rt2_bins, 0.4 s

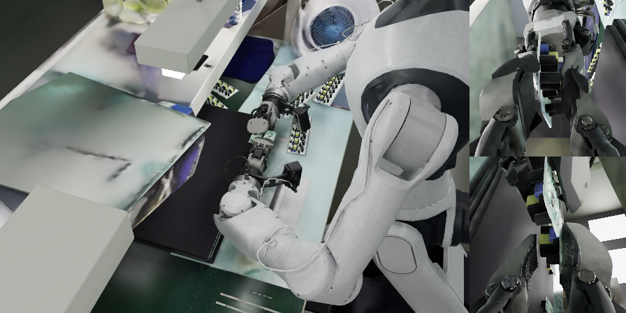R 338 -29 159, 1 100 -1, 27 1 96, 17. L 307 4 163, -1 -100 1, 1 -1 -100, 16. Camera 90 878 1044, 23 -66 -72, -94 -33 0

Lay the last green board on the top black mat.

0 151 119 127 117 156 108 255 129 128 128 128 128 128 255
